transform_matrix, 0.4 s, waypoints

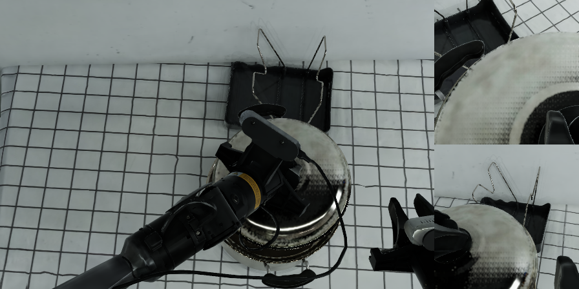R 237 -252 337, 88 16 -44, 15 -99 -6, 26. L 332 -109 244, 54 -50 -68, -64 -76 5, 36. Camera 15 -9 1085, 38 0 -92, -1 -100 0
right matrix: 0.443 0.150 0.884 0.237 0.017 -0.987 0.158 -0.252 0.896 -0.055 -0.440 0.337; gripper: 0.026
left matrix: 0.547 -0.643 0.535 0.332 -0.410 -0.764 -0.499 -0.109 0.730 0.054 -0.681 0.244; gripper: 0.036

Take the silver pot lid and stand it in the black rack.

right matrix: 0.463 0.167 0.870 0.251 0.003 -0.982 0.188 -0.240 0.886 -0.085 -0.456 0.348; gripper: 0.025
left matrix: 0.670 -0.459 0.584 0.363 0.102 -0.722 -0.684 -0.103 0.736 0.518 -0.437 0.296; gripper: 0.000
